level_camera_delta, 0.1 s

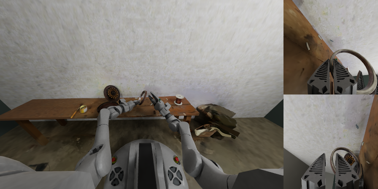R 83 393 667, -53 -36 77, -26 93 26, 45. L -42 507 701, 55 29 79, 46 -89 1, 13. Base. Camera 594, 0 50 86, 100 1 0

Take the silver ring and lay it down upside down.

R490496501500498511501 L512497501500500486487
